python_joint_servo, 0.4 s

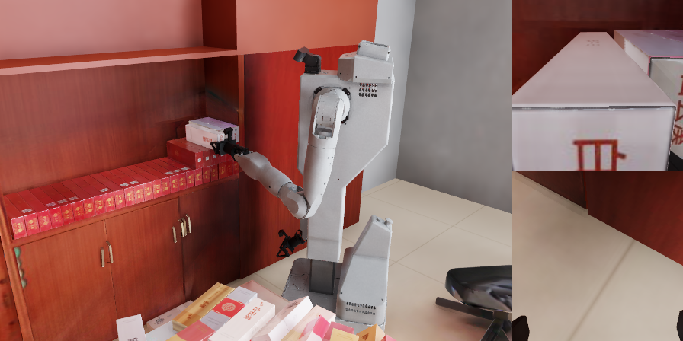R joints -3 -7 -2 7 -4 38 9, 291 -317 -237, 74 1 -67, 1 -100 0, 89. L joints 7 3 -33 -103 7 11 -2, 600 -134 470, 83 -54 10, -54 -84 0, 62. Torso joints -385. Base. Camera -184 1995 1138, 24 -91 -34, -97 -26 0
right.servo_j([-0.054, -0.116, -0.034, 0.116, -0.071, 0.662, 0.156])
right.gripper.move(0.089)
left.servo_j([0.119, 0.061, -0.583, -1.800, 0.117, 0.198, -0.034])
left.gripper.move(0.062)
torso.move(-0.385)
base.move(0.000, 0.000, 0.000)

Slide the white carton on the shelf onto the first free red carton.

left.servo_j([0.089, 0.087, -0.583, -1.860, 0.117, 0.197, -0.034])
left.gripper.move(0.064)
